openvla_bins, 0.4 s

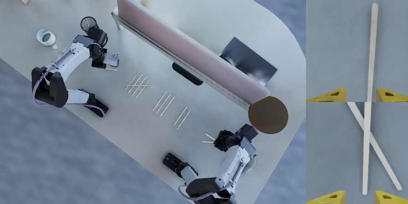R 348 197 876, 0 11 99, -55 83 -9, 21. L -273 -219 928, 1 8 100, -13 99 -8, 22. Camera 964, -1 -12 -99

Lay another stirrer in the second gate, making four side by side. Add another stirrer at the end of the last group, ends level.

124 128 146 128 128 128 58 127 130 143 128 128 128 60
